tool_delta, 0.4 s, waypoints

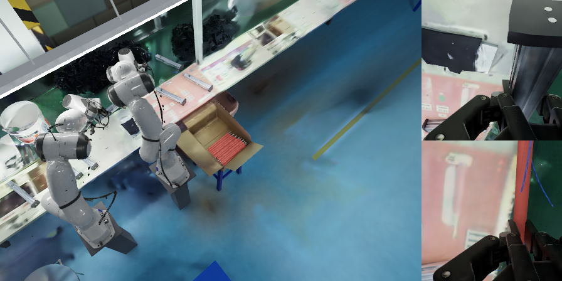R -490 1552 1198, -1 100 -1, -78 0 63, 14. L -652 1539 997, 29 88 37, -78 0 63, 32. Camera 1675, 1 89 46, 100 -1 0

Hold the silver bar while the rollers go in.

R550504497499501499486 L501500500500496500469
